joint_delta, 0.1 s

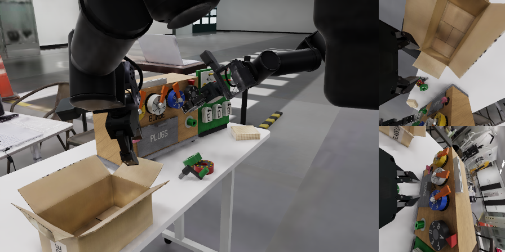R joints -29 -39 62 -109 -74 13 -47, 475 -51 202, 76 27 -59, 19 -96 -20, 34. L joints -65 76 -91 -98 159 32 40, 379 299 195, 10 -40 -91, 54 -75 39, 75. Camera -128 780 500, 55 -76 -33, -81 -58 0

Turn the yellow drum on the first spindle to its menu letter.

R499549485487461502418501 L518527499446509433457501
